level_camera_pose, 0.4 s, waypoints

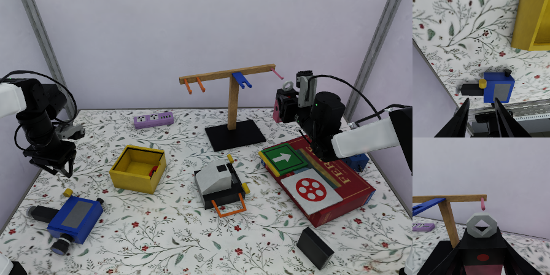R 242 436 701, -26 -2 97, 97 -1 26, 50. L -391 518 468, -2 100 -1, 97 1 -24, 42. Camera 647, -1 65 76, 100 1 0
R561609425474498597597499526050 L402630367498600499597501476042

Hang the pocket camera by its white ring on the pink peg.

R560610425474499596596499526035 L402631365500600499597499476042
